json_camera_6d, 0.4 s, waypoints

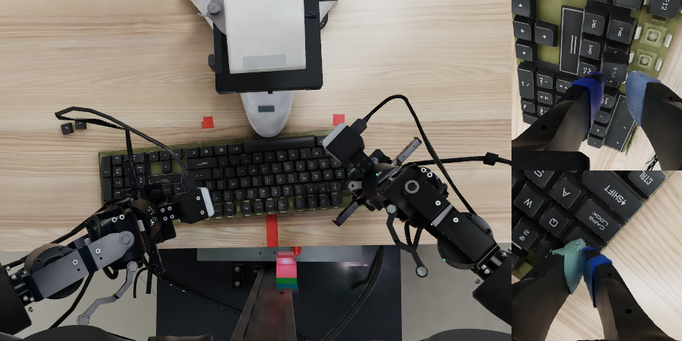R 160 5 810, -13 -12 98, 70 -71 1, 0. L -148 54 801, 8 -12 99, 25 96 10, 15. Camera 853, -4 -7 -100
{"right": {"position": [0.160, 0.005, 0.810], "rotation": [-0.698, -0.692, -0.183, 0.703, -0.711, 0.006], "gripper": 0.000}, "left": {"position": [-0.148, 0.054, 0.801], "rotation": [0.964, -0.241, -0.112, 0.253, 0.962, 0.100], "gripper": 0.015}}

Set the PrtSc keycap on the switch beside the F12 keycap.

{"right": {"position": [0.160, 0.005, 0.810], "rotation": [-0.698, -0.692, -0.183, 0.703, -0.711, 0.006], "gripper": 0.000}, "left": {"position": [-0.127, 0.065, 0.797], "rotation": [0.960, -0.250, -0.129, 0.264, 0.959, 0.104], "gripper": 0.011}}
